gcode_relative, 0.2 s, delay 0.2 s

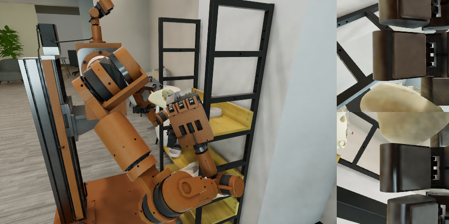R 275 -263 973, 45 86 -24, -51 2 -86, 0, tips -140 -63 119, -143 -100 119, -67 -76 86, -47 -100 72. L 252 -55 975, 63 -77 -12, 33 12 94, 0, tips -141 68 119, -134 105 118, -65 81 88, -43 105 77. Camera -31 -916 1230, 35 87 -34, 93 -37 0

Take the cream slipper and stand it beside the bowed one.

T1 G91 G1 X0.7 Y-1.2 Z0.2 A0.0 B0.0 C0.0 S36.1
T1 M100 (thumb) 3.1 4.8 6.3
T1 M100 (index) -0.7 -1.9 6.0
T1 M100 (middle) -20.9 -20.3 12.2
T1 M100 (ring) -19.4 -20.5 13.0
T2 G91 G1 X-0.9 Y0.4 Z0.4 A-0.1 B0.0 C-0.3 S0.0
